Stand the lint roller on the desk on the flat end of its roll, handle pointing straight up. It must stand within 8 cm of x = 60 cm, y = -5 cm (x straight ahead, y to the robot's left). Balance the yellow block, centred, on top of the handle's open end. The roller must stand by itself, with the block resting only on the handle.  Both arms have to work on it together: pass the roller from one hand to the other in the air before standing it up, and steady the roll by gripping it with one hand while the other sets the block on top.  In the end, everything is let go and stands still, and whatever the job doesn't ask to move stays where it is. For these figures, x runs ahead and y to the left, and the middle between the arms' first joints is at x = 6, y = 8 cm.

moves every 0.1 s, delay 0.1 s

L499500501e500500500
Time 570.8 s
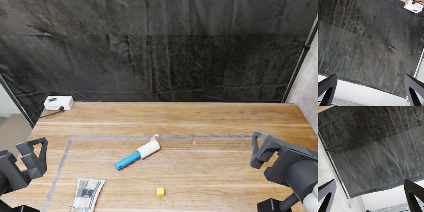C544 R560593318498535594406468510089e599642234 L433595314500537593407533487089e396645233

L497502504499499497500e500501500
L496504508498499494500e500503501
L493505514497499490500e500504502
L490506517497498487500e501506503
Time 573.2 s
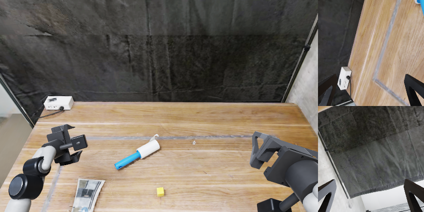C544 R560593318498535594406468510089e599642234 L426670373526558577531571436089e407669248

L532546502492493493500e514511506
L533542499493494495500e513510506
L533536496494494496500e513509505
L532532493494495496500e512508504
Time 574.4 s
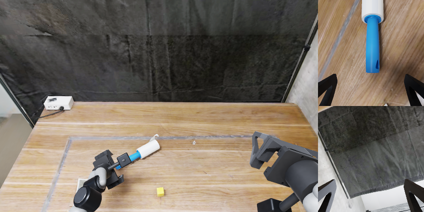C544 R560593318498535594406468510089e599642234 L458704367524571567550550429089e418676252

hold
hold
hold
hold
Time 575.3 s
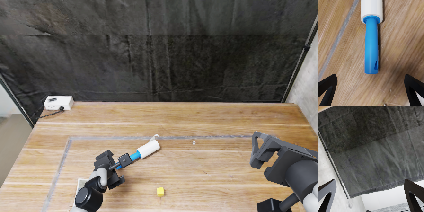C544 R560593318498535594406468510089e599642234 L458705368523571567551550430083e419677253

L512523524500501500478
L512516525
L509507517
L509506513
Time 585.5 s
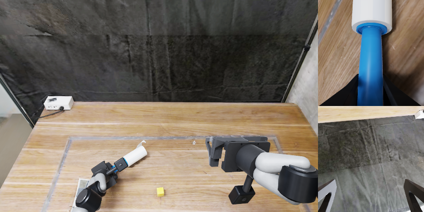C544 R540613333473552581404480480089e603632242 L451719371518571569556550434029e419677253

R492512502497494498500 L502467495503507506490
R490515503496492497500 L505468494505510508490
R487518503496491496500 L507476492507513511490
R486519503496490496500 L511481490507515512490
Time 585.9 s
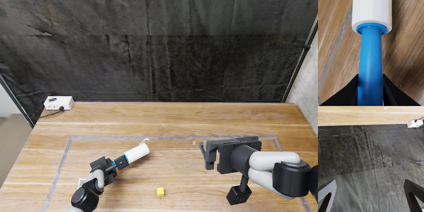C544 R537618333467556576406483472089e603630244 L453707369519568570545558432029e413673253

R485520503495489496500 L511483489507515513490
R485521503495489496500 L511480490508516513490
R485520503495490496500 L511479491508516512490
R485520503495490496500 L510480491508516512490
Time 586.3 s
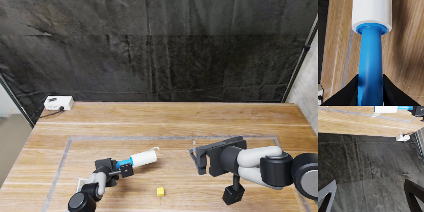C544 R531626335459562567410486459089e604625248 L459700365524565572520570431029e406665252

R485521502495489496500 L511481490508515512490e479469506
R485521502495489496500 L511481490508515513490e480467507
R486521502495489496500 L510478492509516513490
R486521502495490496500 L510477493510515512490
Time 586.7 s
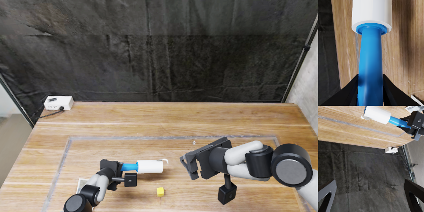C544 R524634335454568556417488446089e604619253 L465694360530563572493577436029e399655253

R487519502495490496500e494491518 L511479492509515512490
R487519502495490495500e493491519 L512479491509516512490e488467508
R487523500494490495500 L511480491509516512490e488465509
R488525498493490494500 L510477493510515512490
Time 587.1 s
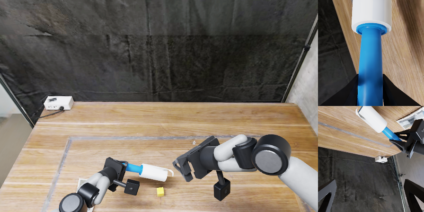C544 R519641336451574546424490435089e601614260 L470686357536560571468580449029e394645255

R488519498495490495500 L511477492510515512490
R489518500495490495500 L513478490509516511490
R488519499495490495500 L510476493510515512490
R488518500495490495500 L510475494510515512490
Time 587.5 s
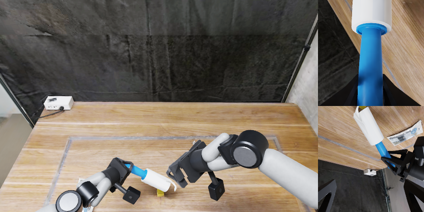C544 R514649335451581533434491425089e598609268 L475680352542559569446577467029e392633258

R488518500495490495500 L512477492509516511490
R488518500496490495500 L511476493510515511490
R488519499496490495500 L512478492509515511490
R488519500495490496500e484484520 L512477492509516511490
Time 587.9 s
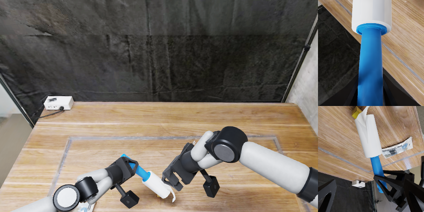C544 R510657334454587521445491417089e593605275 L481672349548559565429570489029e392623260

R488516501496491496500e484483519 L511478493509514510490
R490511501498492496500 L509482494508512509490
R490506502499493498500 L507486495506510507490
R494504503499497499500 L504489498504505504490e503483502
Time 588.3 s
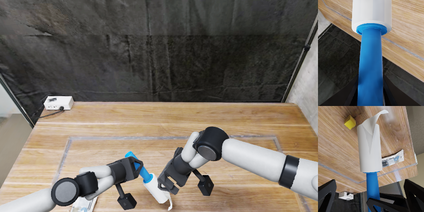C544 R506664333458590510455489412089e588600282 L485666346551560561420559509029e392617261

R495504502499498499500 L504490498504504503490e504482502
R495505501499498499500 L504488501505504503490
R495505501499497500500e492491506 L504486503505505503490
R495505502499497500500e492491506 L505491499503505503490
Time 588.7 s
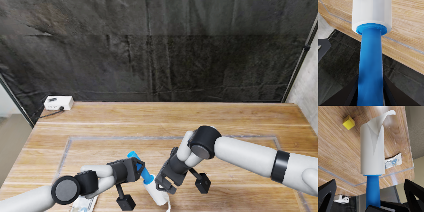C544 R504666333460591506458488410089e585599285 L487664344552561560418555516029e393612261

R496503502500497499500 L504490500504505503490e504486502
R494502501500496499500 L503490501504504503490e505483502
R496501502 L503490501504503502490
R497500503 L502491503503502500490
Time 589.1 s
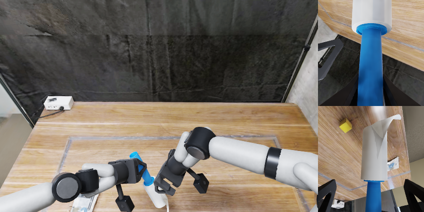C544 R504668333462592503462487409089e582597287 L488662343553562558417551523029e394608262

R498498502 L501496501
R498498503 L500498501
R498498502 L500497501
R498498502 L500497501
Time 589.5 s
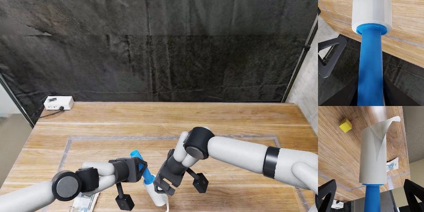C544 R503668333462592503462487408089e582597287 L489661343554561558417550524029e394607262

R499499502 L500498501
hold
hold
hold
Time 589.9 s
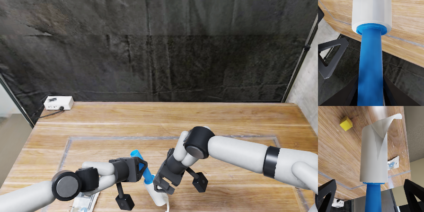C544 R503668333461592503462487408089e582597288 L489660343554561558417550525029e394607262

hold
R495511500499501501485
R491521500498501502485
R489526498497501501492
R491524497
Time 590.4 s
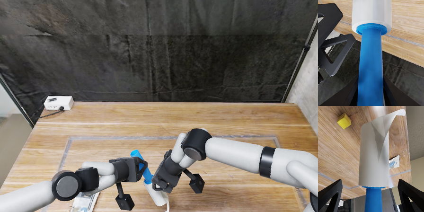C544 R500672334459591503462486408073e581598289 L489660343554561558417550525029e394607262

R492518498e491497508
R494515498e492494506
R496511498
R495508498
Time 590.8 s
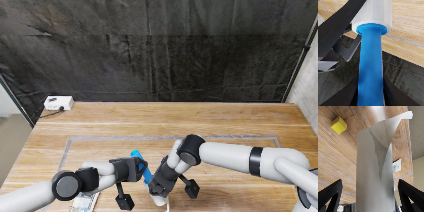C544 R498679334459591502461484409073e578599292 L489660343554561558417550525029e394607262

R496508498
R496508498
R497508498
R497508498e495496503
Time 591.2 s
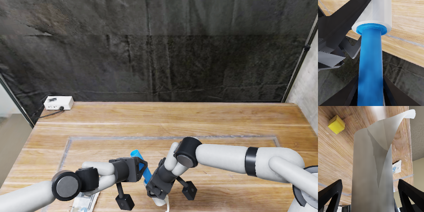C544 R496682333460591502462485409073e576599294 L489660343554561558417550525029e394607262

R498505499500501500464e496494502
R501502499500500499464
R500499499500500500477
R500499500500500500489
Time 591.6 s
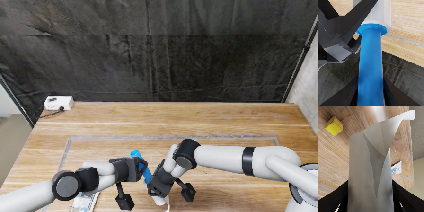C544 R496684333459591502461484409049e575598294 L489660343554561558417550525029e394607262

R500499500500500500489
R500499500500500500489
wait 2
L500500500500500500530
L500500500500500500530
L497497497500500500524
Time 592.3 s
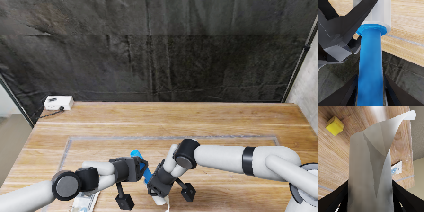C544 R496683333460591502461485409049e575598294 L489660343554561558417550525043e394607262

L493494493500500501505e502480490
L486487487e502468479
L481480483
R503502503501501501490 L481487488500497503500
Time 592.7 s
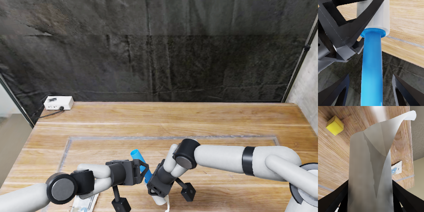C544 R496683333460591502461485409049e575598294 L486657339555561558417550526057e395601258

R506504507502503502490 L489500487497496505500
R512507516505505504490 L500521493494495508500
R518512522507508505490 L508534498494494510500e506509523
R514510516505506504490e510504494 L511526499496496507500e508506522
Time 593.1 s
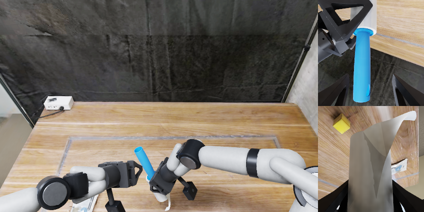C544 R498685338456590508458487410049e578600293 L483659336546567558412545519057e395596254

R514510517506506505490e509503494 L511521503498497507500
R517509524509507505490 L512518510499496508500
R518509525509508505490 L513528504496496508500
R521513524508509506490 L513533500494495508500e513514530
